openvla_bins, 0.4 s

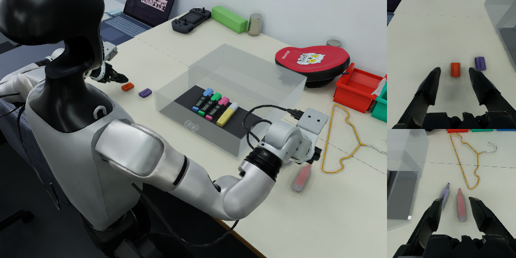R 265 53 768, 42 12 90, 80 43 -43, 49. L -241 -173 1048, 52 4 85, 75 45 -48, 52. Camera 667, 0 -71 -70

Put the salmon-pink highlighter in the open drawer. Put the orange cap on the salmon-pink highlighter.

132 144 136 116 115 125 156 128 128 128 128 128 128 160
